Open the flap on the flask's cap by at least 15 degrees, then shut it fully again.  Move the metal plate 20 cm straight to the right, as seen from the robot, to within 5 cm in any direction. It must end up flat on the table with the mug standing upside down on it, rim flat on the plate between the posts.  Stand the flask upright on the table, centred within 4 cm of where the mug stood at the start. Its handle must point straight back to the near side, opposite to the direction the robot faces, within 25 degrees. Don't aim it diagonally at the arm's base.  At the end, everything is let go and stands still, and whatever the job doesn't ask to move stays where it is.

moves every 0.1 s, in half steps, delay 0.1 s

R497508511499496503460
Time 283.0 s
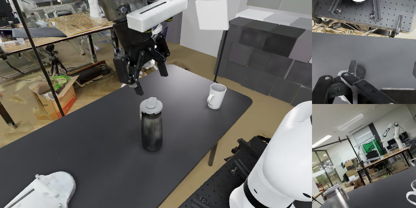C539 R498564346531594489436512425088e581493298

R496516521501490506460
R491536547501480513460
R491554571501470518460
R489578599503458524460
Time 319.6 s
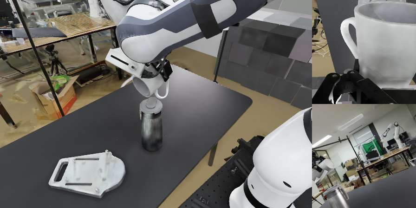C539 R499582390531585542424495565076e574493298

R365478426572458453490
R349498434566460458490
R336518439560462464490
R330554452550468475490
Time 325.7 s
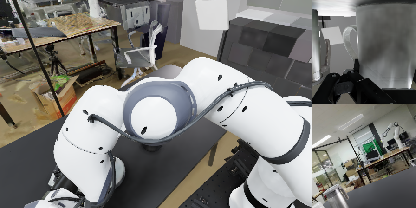C539 R434643357519506598402500519076e497555320

R493514469491500501490
R493514469491500501490
R493514469491500501490
R493514469491500501490
R493514469491500501490
R493514469491500501490
R493514469491500501490
R493514469491500501490
R496506477491500501514
R497500483491500501512
R497498483491500501512
R501490486496502500506
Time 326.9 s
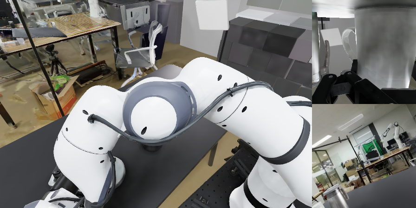C539 R433645356518508598402500519085e497556320

R502466485497502499500
R503448482
R501414471495502499500
R501382462493502497500
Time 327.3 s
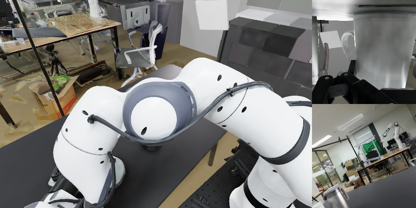C539 R432645355518510598402500518088e498555320

R509352464487498494500
R519334470485496490500
R547344505473490486500
R572362539462484483500
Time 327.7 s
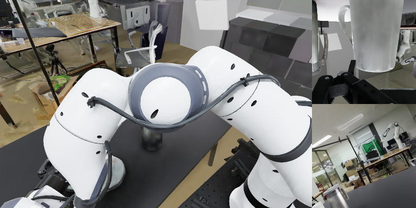C539 R429631349517516597402500518088e502544321

R603378583447476478500
R630384613438470474500
R652388626431464474500
R666392627430460472500
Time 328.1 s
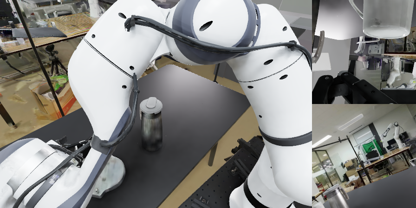C539 R434619358510546588401509506088e520520330

R669404611437460472465
R642420578462470479465
R630434562467472480468
R604458534477478481478
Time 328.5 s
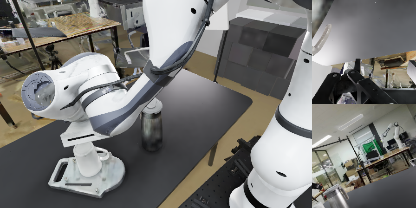C539 R449608375501576566402515484070e550498325

R598470535467476480488
R583476534472480484500
R585476545462478483500
R575480537468480486500
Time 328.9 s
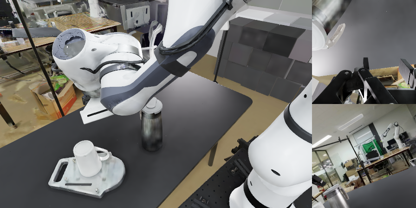C539 R458604381501586550406517472052e558494315

R578482542458476483500
R565488527467480487500
R571486532453474484500
R576484538440470477500
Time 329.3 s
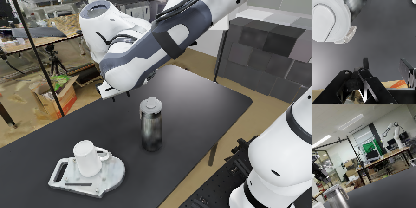C539 R466603389501595532409514460052e561494315

R580482545427466476500
R565484547428466480500
R551492542432470484500
R530496524444476489500
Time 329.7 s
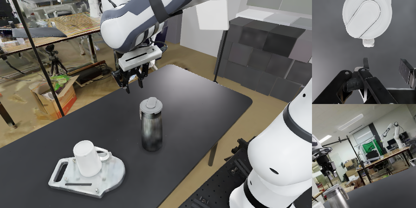C539 R479600398509600504417510445052e560495323

R516496507458480492500
R503492489472486496500
R501486478482490497500
R502482473487492498500
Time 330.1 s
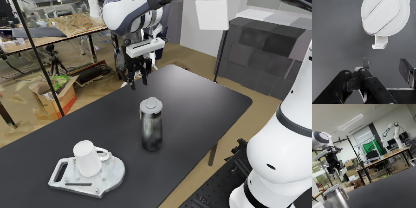C539 R482602404513598487421503439052e557498335

R504480472490492499500
R506480471490494499500
R506482471490494499500
R505486476493496500500
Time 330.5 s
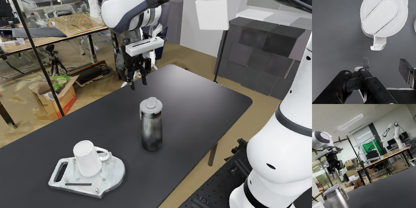C539 R482601402514598484422501437052e557499336

R505490485
R507492491
R508494498
R506496499
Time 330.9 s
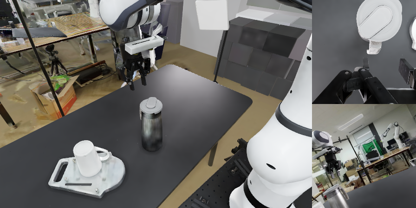C539 R482600400514597482423500436052e557499336

R506500499
R504502500
R503504498
R503504498
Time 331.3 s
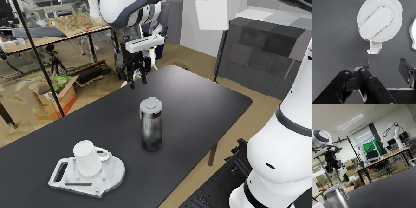C539 R482599400514597482423500436052e557498335

R503504498
R502504499
hold
hold
hold
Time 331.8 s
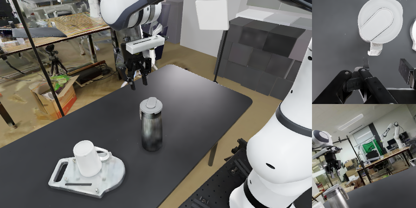C539 R483600400515597482423500436052e557498335

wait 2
R500512500
R502524499503502501500
R506548494503504501500
R509568492503508501500
R513586487502508499500
R515594486502508499500
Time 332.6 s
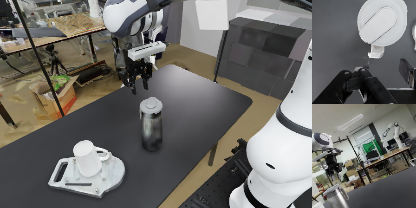C539 R484606399514597482423500437052e557498335

R512586488500508500500
R507574491502508499500
R504562495502506499500
R501552495502506499500
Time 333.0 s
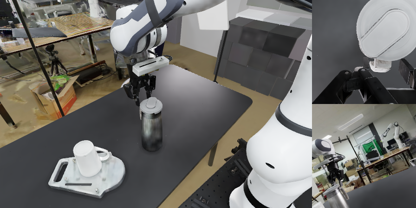C539 R486617396513597482422499438052e557499336

R501544497
R499538498
R497528502
R494518506
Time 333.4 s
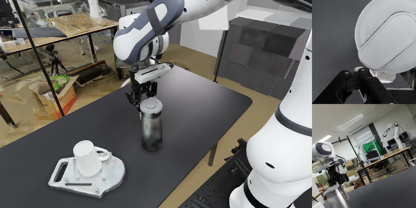C539 R488623394513597481422498438052e557499337

R493512509
R493510509
R493510509
R493510509
